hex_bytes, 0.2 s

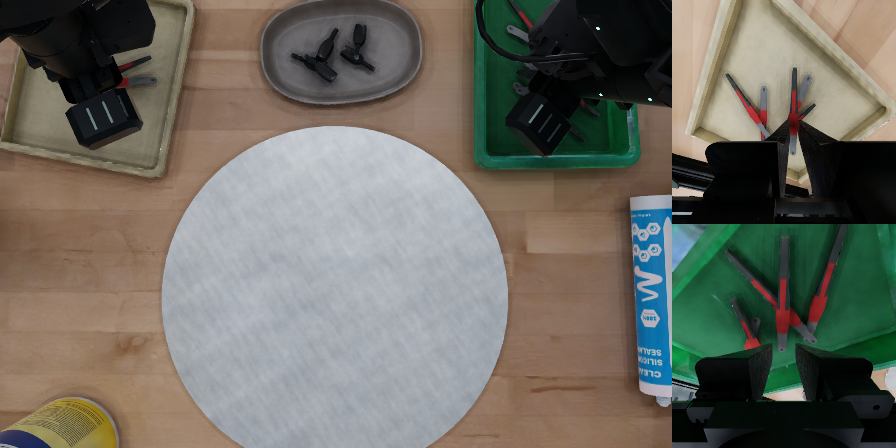R 215 684 189, -39 87 29, -59 0 -81, 22. L -270 660 175, -7 100 -3, 42 0 -91, 9. Camera 704, -1 100 2, 100 1 0

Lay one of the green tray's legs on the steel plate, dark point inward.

8048027FE800800800B937F17FD76F7FD8027FEFFF
